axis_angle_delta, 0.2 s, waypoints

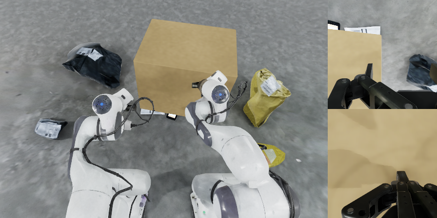R 527 -150 403, 73 5 -69, -7 100 -1, 0. L 366 263 371, 50 0 -87, 1 100 1, 88. Camera -156 32 1220, 53 2 -85, 4 -100 1

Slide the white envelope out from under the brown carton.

right position: 3.6 -0.7 3.3; rotation: 0.11 -0.99 -0.09 2.9; gripper: 0.0
left position: 2.3 -2.1 -3.7; rotation: -0.41 0.76 0.50 1.1
